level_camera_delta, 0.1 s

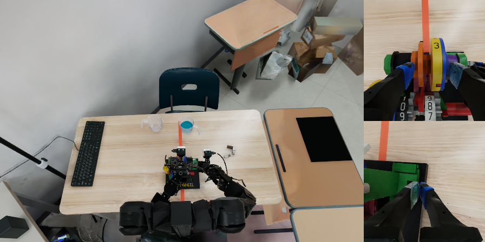R 76 1211 417, -35 77 53, 93 33 14, 0. L -19 1117 407, 0 76 65, 100 0 0, 46. Camera 1242, -1 87 50, 100 2 0

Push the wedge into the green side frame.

R520502501500502497500 L500500500500500500502
